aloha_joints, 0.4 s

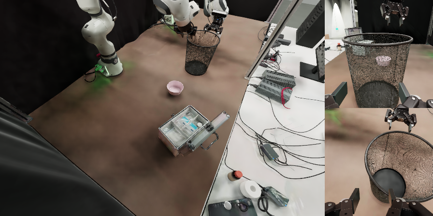R joints 13 -4 3 -126 46 124 -111, 494 -249 315, -1 62 -79, 98 14 10, 54. L joints -7 33 -19 -109 -96 121 142, 565 68 214, 2 -98 -18, -100 -2 0, 88. Camera 824 -1099 768, -30 49 -82, 85 53 1
[-0.116, 0.582, -0.328, -1.895, -1.671, 2.104, 2.478, 1.00, 0.234, -0.078, 0.054, -2.206, 0.804, 2.169, -1.931, 0.61]

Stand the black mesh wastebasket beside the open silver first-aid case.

[-0.111, 0.568, -0.326, -1.905, -1.663, 2.100, 2.469, 0.99, 0.251, -0.109, 0.097, -2.204, 0.687, 2.191, -1.808, 0.62]
